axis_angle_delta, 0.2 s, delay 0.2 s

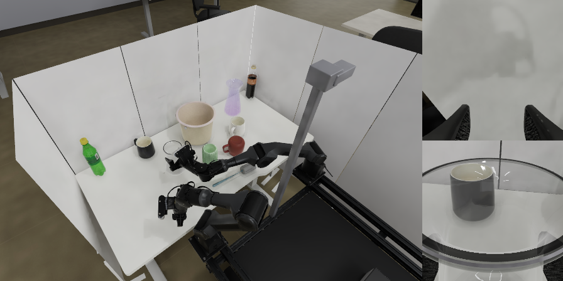R 401 226 122, 94 19 -27, 21 -98 3, 76. L 141 356 99, 33 8 -94, 83 -50 25, 42. Camera -351 527 1049, 57 -39 -72, -57 -82 0

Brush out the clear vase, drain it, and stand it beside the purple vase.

right position: 0.6 0.6 4.2; rotation: -0.13 -0.06 0.99 3.6; gripper: 3.6
left position: 0.4 -1.9 -0.6; rotation: -0.87 0.39 0.30 5.4; gripper: 4.1
